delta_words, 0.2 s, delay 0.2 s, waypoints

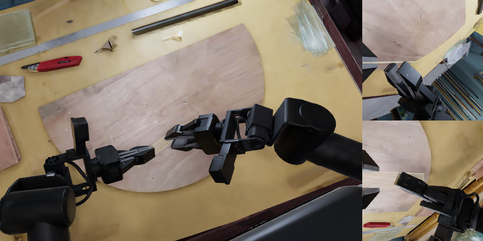R -17 706 138, -85 52 -2, -45 -71 54, 24. L -81 716 106, 89 32 32, 45 -69 -56, 2. Camera 822, 0 97 25, 100 0 0

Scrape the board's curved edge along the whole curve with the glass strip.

R away 1 tipaway 0 open 20 L right 0 tipaway 0 close 2
